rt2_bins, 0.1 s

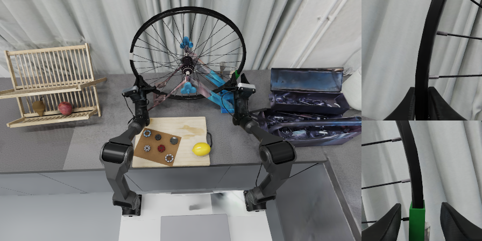R 511 -241 232, 97 -6 24, 0 -97 -24, 41. L 531 240 215, 97 7 23, 0 -95 30, 11. Camera -125 47 904, 51 0 -86, -3 -100 -2

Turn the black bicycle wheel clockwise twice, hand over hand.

0 117 128 132 121 128 128 147 127 129 134 136 129 128 255
